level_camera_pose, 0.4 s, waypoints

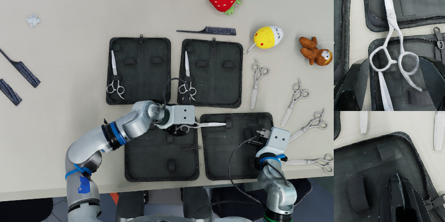R 311 829 90, 18 69 70, 97 1 -26, 0. L 69 809 123, 62 78 -5, -4 -3 -100, 56. Camera 845, 2 98 19, 100 -2 0
R578707273518569570597501474000 L517702281562578495496497400056

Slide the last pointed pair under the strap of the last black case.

R578708272518570569597500474000 L525705281565576499500498400014
